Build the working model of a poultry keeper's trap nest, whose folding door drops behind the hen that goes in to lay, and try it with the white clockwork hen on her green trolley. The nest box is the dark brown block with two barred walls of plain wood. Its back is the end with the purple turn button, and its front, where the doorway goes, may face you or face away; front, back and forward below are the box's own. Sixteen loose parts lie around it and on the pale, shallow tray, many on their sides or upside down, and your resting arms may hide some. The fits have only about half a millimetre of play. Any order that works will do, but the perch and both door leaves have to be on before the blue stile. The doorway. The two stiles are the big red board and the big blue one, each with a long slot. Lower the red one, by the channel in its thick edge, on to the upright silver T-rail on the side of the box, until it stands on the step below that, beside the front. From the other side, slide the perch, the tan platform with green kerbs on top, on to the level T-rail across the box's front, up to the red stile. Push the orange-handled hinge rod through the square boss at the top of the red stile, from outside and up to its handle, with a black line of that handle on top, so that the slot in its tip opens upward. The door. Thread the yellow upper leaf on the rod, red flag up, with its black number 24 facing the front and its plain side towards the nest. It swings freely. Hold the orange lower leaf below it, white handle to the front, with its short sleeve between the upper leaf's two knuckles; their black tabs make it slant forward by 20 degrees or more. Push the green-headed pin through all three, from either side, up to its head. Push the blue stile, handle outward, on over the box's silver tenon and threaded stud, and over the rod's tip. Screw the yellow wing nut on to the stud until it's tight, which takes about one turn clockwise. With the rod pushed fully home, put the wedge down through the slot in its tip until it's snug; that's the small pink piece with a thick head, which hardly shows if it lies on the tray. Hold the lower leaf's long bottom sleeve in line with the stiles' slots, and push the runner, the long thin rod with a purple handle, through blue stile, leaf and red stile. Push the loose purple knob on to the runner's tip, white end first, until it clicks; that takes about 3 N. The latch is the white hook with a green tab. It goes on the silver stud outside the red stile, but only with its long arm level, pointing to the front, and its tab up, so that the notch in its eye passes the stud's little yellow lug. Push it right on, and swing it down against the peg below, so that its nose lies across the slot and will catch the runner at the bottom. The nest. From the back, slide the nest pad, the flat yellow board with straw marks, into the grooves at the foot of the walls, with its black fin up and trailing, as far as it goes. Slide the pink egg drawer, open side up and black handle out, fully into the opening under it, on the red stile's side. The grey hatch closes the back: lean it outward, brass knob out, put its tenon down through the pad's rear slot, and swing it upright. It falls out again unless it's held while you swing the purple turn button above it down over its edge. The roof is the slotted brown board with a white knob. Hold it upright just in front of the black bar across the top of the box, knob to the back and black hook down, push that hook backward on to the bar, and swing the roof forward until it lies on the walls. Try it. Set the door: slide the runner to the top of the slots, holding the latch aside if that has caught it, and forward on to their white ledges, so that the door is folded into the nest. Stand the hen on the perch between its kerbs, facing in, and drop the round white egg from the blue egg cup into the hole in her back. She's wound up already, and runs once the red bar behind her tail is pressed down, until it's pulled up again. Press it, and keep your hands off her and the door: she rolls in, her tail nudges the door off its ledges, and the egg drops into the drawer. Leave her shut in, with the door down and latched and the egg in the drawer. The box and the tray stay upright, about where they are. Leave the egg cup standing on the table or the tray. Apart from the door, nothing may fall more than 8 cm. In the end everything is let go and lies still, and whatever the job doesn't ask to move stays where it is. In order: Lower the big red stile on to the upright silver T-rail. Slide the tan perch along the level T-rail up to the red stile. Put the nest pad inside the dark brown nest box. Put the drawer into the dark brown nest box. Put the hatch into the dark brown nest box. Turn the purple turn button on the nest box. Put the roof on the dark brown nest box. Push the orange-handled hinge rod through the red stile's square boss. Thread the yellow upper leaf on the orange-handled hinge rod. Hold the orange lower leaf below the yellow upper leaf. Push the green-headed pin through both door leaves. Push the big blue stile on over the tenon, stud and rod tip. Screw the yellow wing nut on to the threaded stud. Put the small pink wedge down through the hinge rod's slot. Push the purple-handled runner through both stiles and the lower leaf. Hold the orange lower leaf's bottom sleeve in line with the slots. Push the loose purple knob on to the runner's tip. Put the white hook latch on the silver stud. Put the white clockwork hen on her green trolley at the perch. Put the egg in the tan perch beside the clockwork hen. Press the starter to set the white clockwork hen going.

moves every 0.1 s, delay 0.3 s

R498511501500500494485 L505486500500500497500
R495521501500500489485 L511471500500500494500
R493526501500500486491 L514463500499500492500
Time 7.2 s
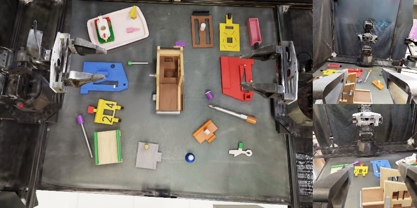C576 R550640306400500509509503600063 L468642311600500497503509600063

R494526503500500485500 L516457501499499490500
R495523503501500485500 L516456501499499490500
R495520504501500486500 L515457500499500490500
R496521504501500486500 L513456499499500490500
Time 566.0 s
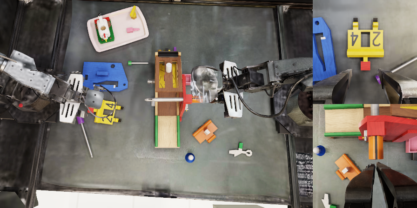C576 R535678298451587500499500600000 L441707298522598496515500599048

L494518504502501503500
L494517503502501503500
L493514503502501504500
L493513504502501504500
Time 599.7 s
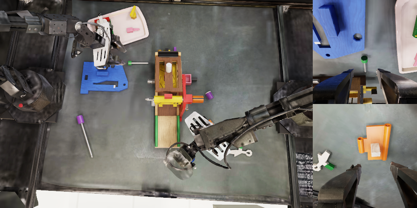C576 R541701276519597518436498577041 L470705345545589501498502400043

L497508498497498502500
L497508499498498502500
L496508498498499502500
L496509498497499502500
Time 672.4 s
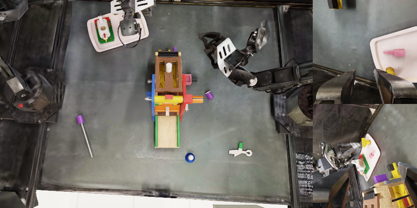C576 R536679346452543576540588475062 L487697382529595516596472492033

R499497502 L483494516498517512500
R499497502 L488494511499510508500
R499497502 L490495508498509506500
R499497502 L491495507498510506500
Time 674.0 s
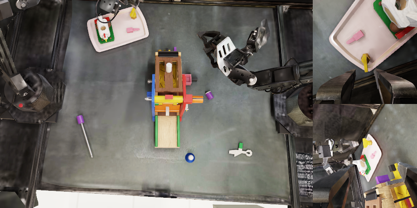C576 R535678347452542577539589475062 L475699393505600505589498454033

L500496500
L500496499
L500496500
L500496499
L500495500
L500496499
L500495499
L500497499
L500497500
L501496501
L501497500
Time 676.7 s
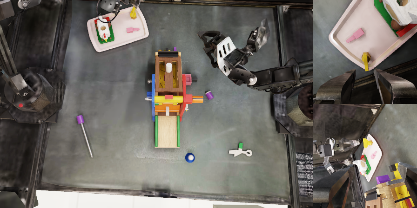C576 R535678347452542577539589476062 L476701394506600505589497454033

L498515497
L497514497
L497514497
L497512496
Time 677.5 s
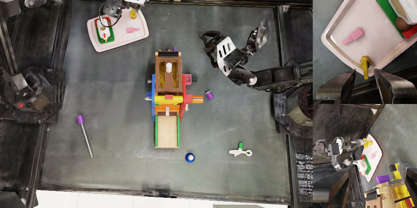C576 R535678347452542577539589476062 L476707395506600505589497454033

L497508497
L497506497
L496506496
L496506496
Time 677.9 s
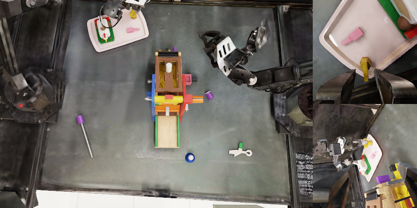C576 R535678347452542577539589476062 L476709395506600505589497454033

L496506496
L497505497
L496505496
L498503497
L497503498
L498503498
L498502498
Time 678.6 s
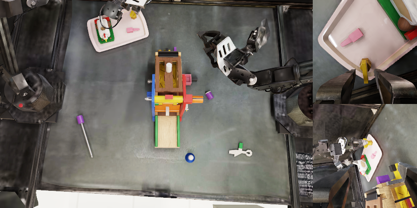C576 R535678347452542577539589476062 L476710394505600504589497454033

L498503498
L499503498
L498502498
L498503498
L498503498
L498502498
L498502498
L498502498
L499502498
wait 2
L500501500500500501467
L500500500500500501466
L500500500500500500481
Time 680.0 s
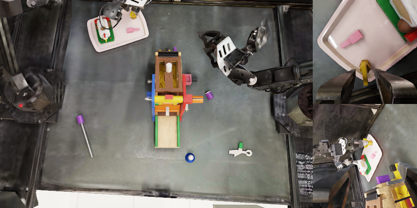C576 R535678347452542577539589476062 L476710394505600504589497454033

L501499501500500500493
L501499500500500500493
L501499501500500500493
R496494500501493499500 L501489501
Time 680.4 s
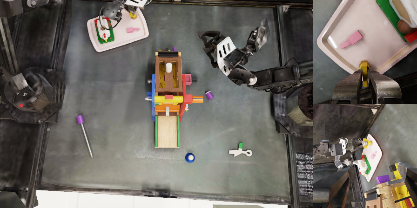C576 R535678347452542577539589476062 L475710394504600503589498454007

R492490499502485498500 L502478501501499499493
R493486498503480497500 L507473503503495496493
R497487497504479495500 L511469505505491492493
R501490493505479494500 L515472506506487489493
R503492491505480493500 L517476506507484487493
R506495489506480492500 L517480504506483486493
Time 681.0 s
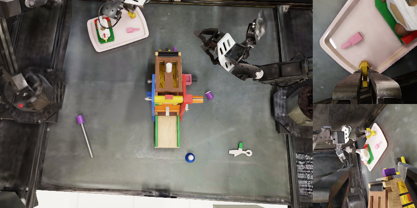C576 R531672346437541566544589487062 L475706394505600504591497459007

R508496489506480492500 L518481502506483486493
R511499488506481491500 L518479501505483485493
R513501488507481490500 L517478500505483484493
R511502486507482490500 L516478500504484484493
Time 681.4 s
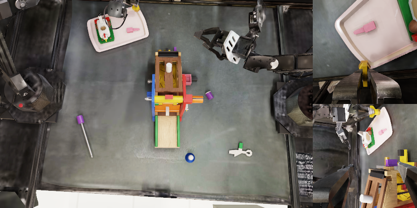C576 R532668342425541552551586505062 L480701396518598513597486479007

R509502485507482490500 L516478500503484484493
R496498483504481491500 L515477499502484484493
R484492482501480492500 L515477499502484483493
R472485484499481493500 L514476499502485483493
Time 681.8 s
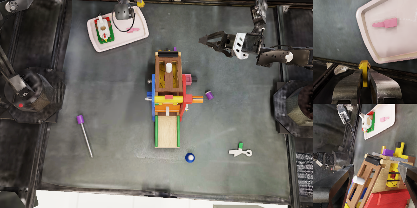C576 R535667338419545538556579526062 L484697397530593522595470498007

R467482485496482494500 L513476498501486483493
R475486490497487495500 L510481498501490488493
R477487492498488493500 L510480498501490487493
R476485492498486491500 L510478498500488485493
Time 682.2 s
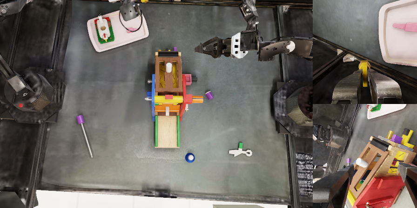C576 R528663331417553519555573540062 L487692397541586531587453516007

R477484495499485488500 L510475497499486482493
R480486498499486485500 L510473497499486481493
R487489504500489483500 L509472497499486480493
R491490508502491482500 L509473496498487480493
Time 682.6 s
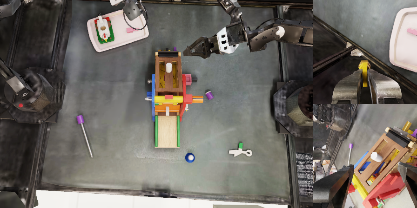C576 R520659327422562504555567549062 L489687398548580537576441529007

R496492507501495489500 L508472496498487480493
R498494504500498495500 L506473496497487480493
R499496501 L505473495497488480493
R499496501 L505472496497489480493
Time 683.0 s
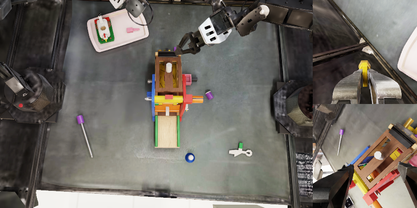C576 R516656329436576496561554557062 L491681397557569544555428542007

R499496500 L504472496497489479493
R498496501 L503472495496489479493
R498496501 L502472494496490479493
R499496500 L501472494496490479493
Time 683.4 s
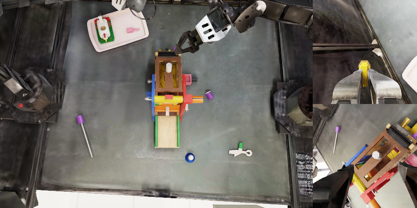C576 R517656329437578496562553558062 L491674397564558551531420552007

R499496500 L500472494495490478493
R499496500 L499473494494491478493
R499495501 L498473494494492478493
R499495500 L497473494496493479493
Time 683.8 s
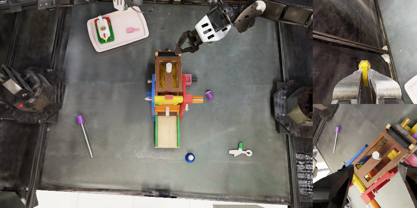C576 R516656329437578496562553558062 L491667395569545557504419559007

R499496500 L497472492496494478493
R499496500 L496473491495494478493
R499496500 L495474491495495478494
R499496501 L495476491495496480493
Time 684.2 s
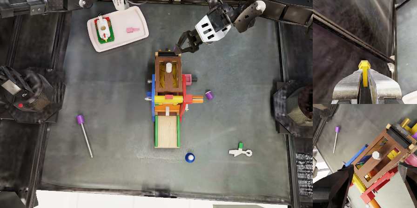C576 R516656329437578496562553558062 L489659394572531562478426563007

R499496500 L497481493497497485493
R499495500 L498484494498498488493
R499495500 L498486494497498488493
R499496500 L498487494497499489493
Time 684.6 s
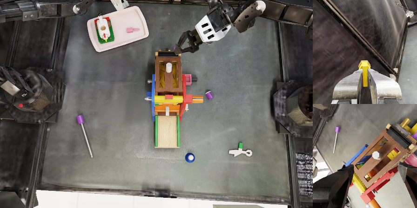C576 R516656329437578496562553558062 L486653392574518565458437565007

R499496500 L499488494498499489493
R499496500 L500489494499500492494
R499495500 L500493493496500488494
R499496500 L500496492492500484493
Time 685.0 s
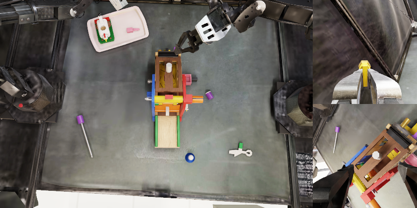C576 R516656329437578496562553558062 L484650391573512567449445566007

R499496500 L500497493495500488494
R499496500 L503497494499501494493
R499496500 L504497496
R499496500 L504498497
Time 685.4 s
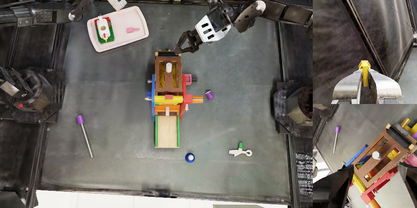C576 R516656329437578496562553558062 L483648390574506567441457568007

R499497500 L504499497
R499497500 L504499497
R499496500 L504499497
R499495501 L504499497
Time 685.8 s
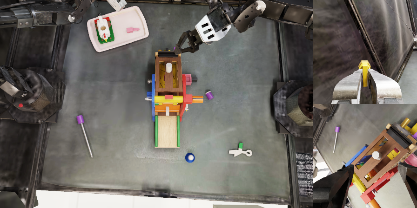C576 R516656329437578496562553558062 L483648389574505567440458568007

R499495500 L504499497
R499496500 L503499497
R499495500 L503499497
R499496500 L504499497
R499496501 L504498497
R499496500 L504499497
R499497500 L504499497
R499495500 L504499497
R499495500 L504499497
R499496500 L503499498
R499496500 L503499498
R499496500 L503500498
R499496500 L503500498
R499496500 L503499498
R499495500 L503500499
R499496501 L503500498
R499496500 L502499499
R499496501 L502499499
R499497500 L504508496494502495494
R499497501 L506517492488503490494
R499496501 L507524489485504487494
R499497501 L508526487485505487494
R499496501 L509527484485506488494
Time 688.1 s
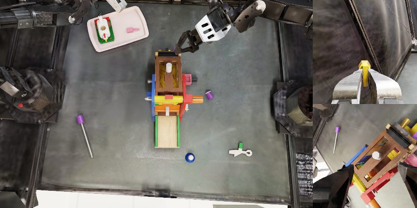C576 R516656329437578496562553558062 L484650388575504566439467572007

R499497501 L509526483484507488494
R499496501 L508525481484507489494
R499496501 L508524480484507489494
R499497501 L507523479483508489494
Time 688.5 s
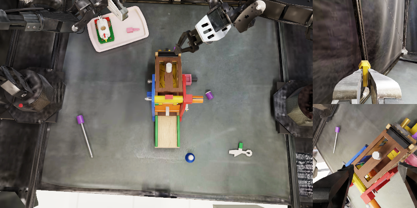C576 R516656329437578496562553558062 L486659384579503561439494579007

R499498500 L506523478483508490494
L504522478483508491494
L504521478483508491494
L503521477482508491494
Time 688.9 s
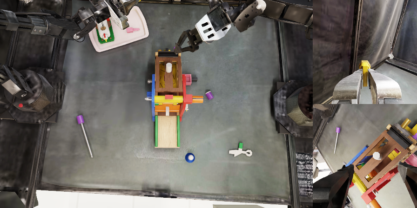C576 R516656329437577496562554557062 L488666378584503554446520582007

L503520476482508492494
L502518476482508492494
L501518475482508492494
L500517474481508493494
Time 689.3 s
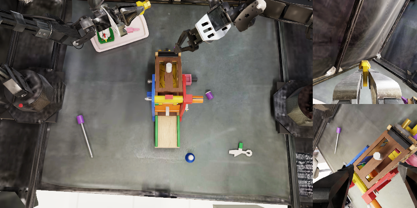C576 R516655329436577496562554557062 L489673372589503546457545578007

L500516474481508493493
L499515474481508494494
L498515474481508495493
L497514473481508495494
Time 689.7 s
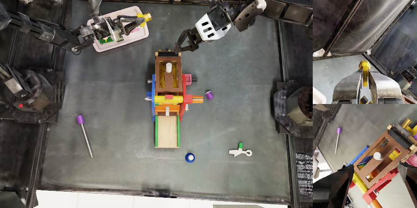C576 R516655329436577496562554557062 L489678364592503538470567568007

L497513473480508495494
L496512473480508495493
L496512474480508496493
L494511473480508496494
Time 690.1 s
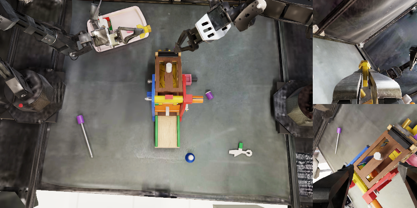C576 R516655329436577496562554557062 L488682356595504530481584551007

L494510473480508496494
L493509474480507497494
L492508474479507497494
L492507475479507498494
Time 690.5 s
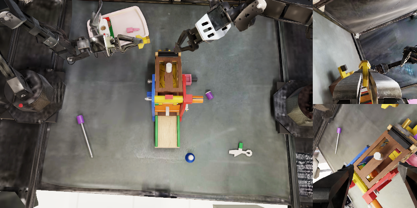C576 R516655329436577496562554557062 L487685349598503521491595529007

L491507475479507498494
L491506476479507498494
L490506475479507498494
L490505476479507499494
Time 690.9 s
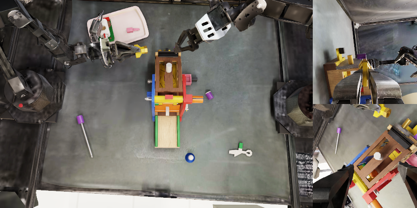C576 R516655329436577496562554557062 L485687342599503513497600504007

L490503477479507499494
L490502477479507499494
L490502479481506500494
L493502485487504500494
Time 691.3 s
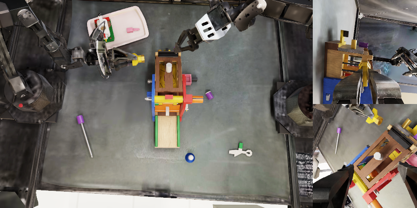C576 R516655329436577496562554557062 L483689335600501505500598478007

L496502486492503500494
L498502486493503500494
L498502488495502501494
L499502490497501501494
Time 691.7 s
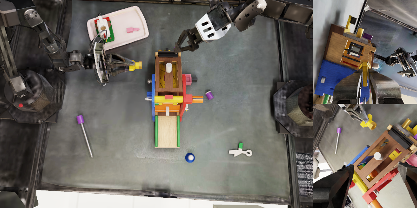C576 R516655329436577496562554557062 L481689331600500501501593462007

L500502490
L501502491
L501501490
L501502491
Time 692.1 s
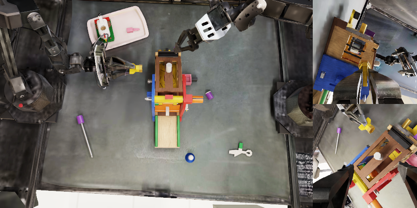C576 R516655329436577496562554557062 L482689328600499500500591459007

L501501492
L499502494
L498502496
L497502497
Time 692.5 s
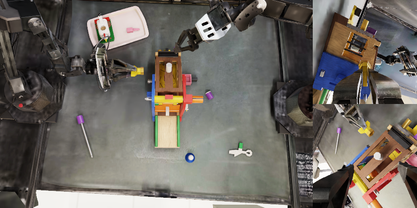C576 R516655329436577496562554557062 L483689326600500499500591458007

L497502496
L498502497
L498502496
L498502497
L497502496
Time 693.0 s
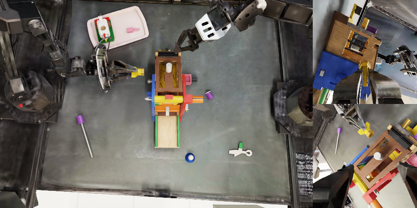C576 R516655329436577496562554557062 L483689325600500500500591458007

L497502496
L497502496
L498502497
L498502496
L498502496
L497502496
L497502496
L497502497
L497502497
L498502497
L497502498
L498501498
L498501497
L497502498
L497502497
L497502498
L497502498
L498501491500502500494
L498501485500502498494
L498501484500503499494
L498501485500503499494
L497501489500502499494
L497501487
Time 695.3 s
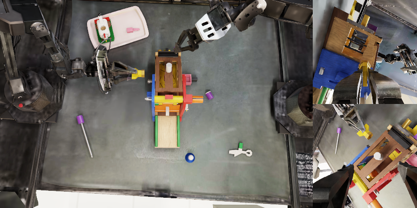C576 R516655329436577496562554557062 L484688322600497497501591458007

L498501488501502499494
L498502490
L499502493
L500502495
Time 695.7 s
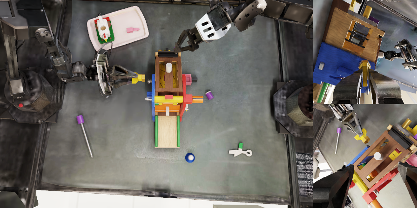C576 R516655329436577496562554557062 L484688319600495496502591458007

L501502495
L501502495
L502501495
L501500496
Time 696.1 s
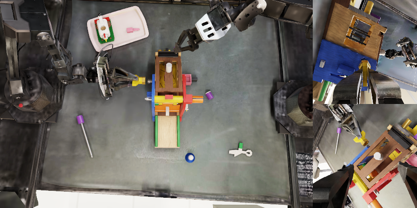C576 R516655329436577496562554557062 L484688318600495496502591459007

L501499497
L501499498
L501499498
L500499498
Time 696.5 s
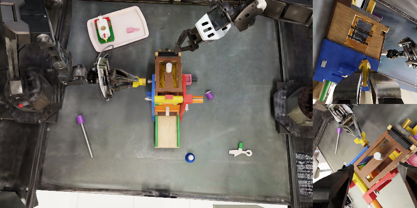C576 R516655329436577496562554557062 L485689317600497496501591459007

L500499498
hold
L500499498
L500499498
L500499498
hold
hold
L500499498
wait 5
L501500500
L502499500500500499494
L503499501
L502499501
L502501501
L503501501
L504501500
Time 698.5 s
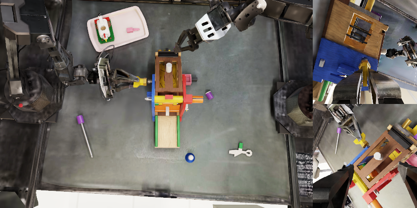C576 R516655329436577496562554557062 L485688317600495495503591459007

L504501500
L504500500
L503500501
L503500500
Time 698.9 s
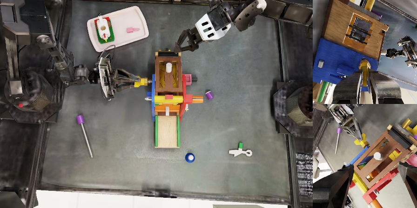C576 R516655329436577496562554557062 L486688317600495495502591459007

L500500500
hold
L499500500
hold
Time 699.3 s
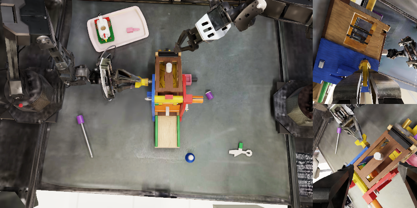C576 R516655329436577496562554557062 L487689317600495495502591458007

hold
hold
hold
hold
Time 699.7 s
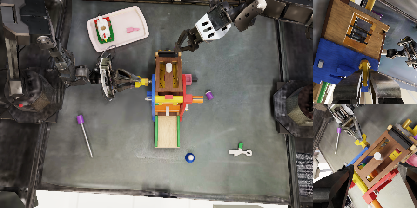C576 R516655329436577496562554557062 L487688317600495495503591459007

L499501501
L499501502
L499501502
L501501502
L502501501
L502501502
L503501502
L504501502
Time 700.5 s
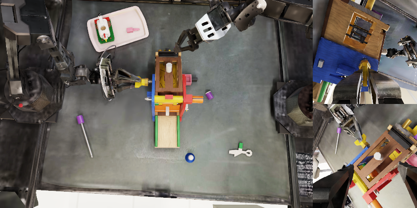C576 R516655329436577496562554557062 L487688316600495494502591459007

L505501503
L500500500
L500500500
L499500500
L498500500
L498500500
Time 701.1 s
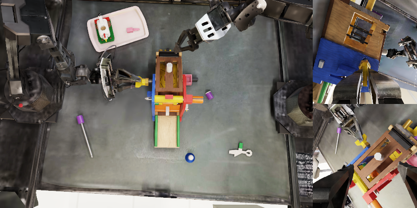C576 R516655329436577496562554557062 L487688317600495495502591459007

L498500500
hold
L498501500
L499501500508500500494
